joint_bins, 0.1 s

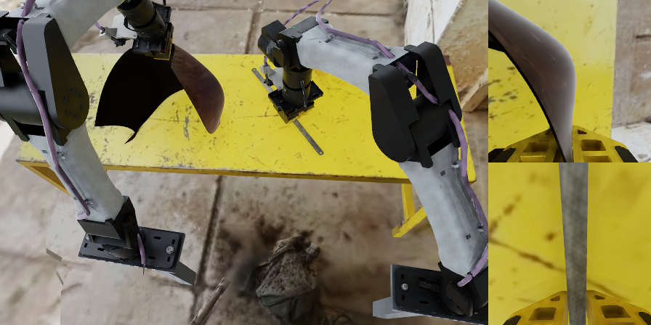R joints 42 142 118 -65 0 2, 353 14 14, 1 2 -100, 64 -77 -1, 12. L joints 0 107 90 -58 -1 -91, 413 310 141, 27 2 -96, 96 1 27, 5. Camera -109 -9 704, 42 15 -89, 17 -98 -9

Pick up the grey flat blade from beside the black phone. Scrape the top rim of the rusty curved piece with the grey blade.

128 128 128 128 128 128 0 127 129 127 130 126 124 0
